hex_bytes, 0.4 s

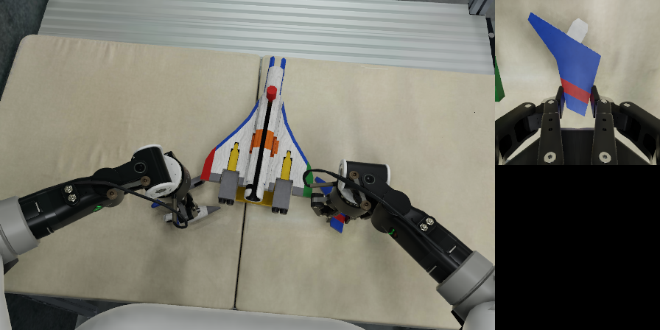R 183 909 277, -4 100 -2, 100 3 -8, 34. L -119 892 316, 15 98 13, -33 -8 94, 46. Camera 962, 0 92 40, 100 0 0

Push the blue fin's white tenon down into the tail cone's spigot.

7F87AF58990D7708C4FFF82B85E7D675F912787789
